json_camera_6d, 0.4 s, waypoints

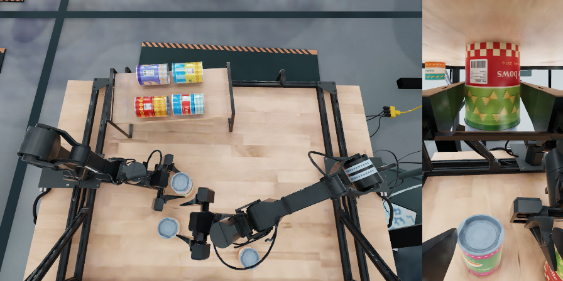R -85 233 718, -89 7 46, 9 -95 31, 79. L -95 159 845, 91 26 33, 15 -93 33, 63. Camera 899, 1 -33 -95
{"right": {"position": [-0.085, 0.233, 0.718], "rotation": [-0.453, -0.318, -0.833, 0.088, -0.945, 0.314], "gripper": 0.079}, "left": {"position": [-0.095, 0.159, 0.845], "rotation": [-0.391, 0.249, 0.886, 0.147, -0.933, 0.328], "gripper": 0.063}}

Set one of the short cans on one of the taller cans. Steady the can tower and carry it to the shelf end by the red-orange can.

{"right": {"position": [-0.103, 0.271, 0.754], "rotation": [-0.370, -0.321, -0.872, 0.065, -0.945, 0.320], "gripper": 0.080}, "left": {"position": [-0.095, 0.159, 0.845], "rotation": [-0.391, 0.250, 0.886, 0.147, -0.933, 0.328], "gripper": 0.040}}
